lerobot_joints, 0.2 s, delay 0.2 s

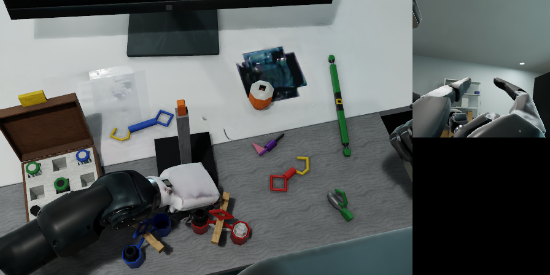R joints -2 -40 -4 -30 75 0 -1, 354 -261 352, 15 72 67, 97 -25 5, 29, tips 3 88 173, 5 140 185, -7 91 119, -27 92 121, -46 95 119. L joints -64 40 -70 -7 22 -9 -29, 374 36 72, -21 -3 -98, 25 -97 -2, 17, tips 14 107 163, 16 149 169, 22 103 108, 41 105 108, 58 110 104. Camera 107 80 868, 47 -10 -88, -20 -98 0
{"right_j1.pos": -2.5, "right_j2.pos": -40.3, "right_j3.pos": -3.7, "right_j4.pos": -30.0, "right_j5.pos": 75.1, "right_j6.pos": 0.2, "right_j7.pos": -0.6, "right_grip.pos": 30, "right_thumb_x.pos": 3.0, "right_thumb_y.pos": 88.4, "right_thumb_z.pos": 172.9, "right_index_x.pos": 4.8, "right_index_y.pos": 140.4, "right_index_z.pos": 185.4, "right_middle_x.pos": -7.4, "right_middle_y.pos": 90.9, "right_middle_z.pos": 119.2, "right_ring_x.pos": -27.5, "right_ring_y.pos": 92.1, "right_ring_z.pos": 121.2, "right_little_x.pos": -45.8, "right_little_y.pos": 95.0, "right_little_z.pos": 119.3, "left_j1.pos": -63.6, "left_j2.pos": 39.7, "left_j3.pos": -69.6, "left_j4.pos": -7.2, "left_j5.pos": 21.6, "left_j6.pos": -9.4, "left_j7.pos": -29.0, "left_grip.pos": 18, "left_thumb_x.pos": 13.7, "left_thumb_y.pos": 106.5, "left_thumb_z.pos": 162.9, "left_index_x.pos": 16.0, "left_index_y.pos": 149.3, "left_index_z.pos": 169.4, "left_middle_x.pos": 21.7, "left_middle_y.pos": 102.7, "left_middle_z.pos": 107.9, "left_ring_x.pos": 41.2, "left_ring_y.pos": 105.1, "left_ring_z.pos": 108.2, "left_little_x.pos": 57.9, "left_little_y.pos": 109.7, "left_little_z.pos": 104.5}

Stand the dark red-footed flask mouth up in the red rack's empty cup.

{"right_j1.pos": -2.5, "right_j2.pos": -40.3, "right_j3.pos": -3.7, "right_j4.pos": -30.0, "right_j5.pos": 75.1, "right_j6.pos": 0.2, "right_j7.pos": -0.6, "right_grip.pos": 36, "right_thumb_x.pos": 3.0, "right_thumb_y.pos": 88.8, "right_thumb_z.pos": 172.7, "right_index_x.pos": 4.8, "right_index_y.pos": 140.3, "right_index_z.pos": 185.4, "right_middle_x.pos": -7.4, "right_middle_y.pos": 90.9, "right_middle_z.pos": 119.2, "right_ring_x.pos": -27.5, "right_ring_y.pos": 92.1, "right_ring_z.pos": 121.2, "right_little_x.pos": -45.8, "right_little_y.pos": 95.0, "right_little_z.pos": 119.3, "left_j1.pos": -63.0, "left_j2.pos": 39.5, "left_j3.pos": -70.4, "left_j4.pos": -6.1, "left_j5.pos": 22.8, "left_j6.pos": -9.5, "left_j7.pos": -27.3, "left_grip.pos": 6, "left_thumb_x.pos": 13.7, "left_thumb_y.pos": 106.0, "left_thumb_z.pos": 163.0, "left_index_x.pos": 16.0, "left_index_y.pos": 149.0, "left_index_z.pos": 169.3, "left_middle_x.pos": 21.7, "left_middle_y.pos": 102.7, "left_middle_z.pos": 107.9, "left_ring_x.pos": 41.2, "left_ring_y.pos": 105.1, "left_ring_z.pos": 108.2, "left_little_x.pos": 57.9, "left_little_y.pos": 109.7, "left_little_z.pos": 104.5}
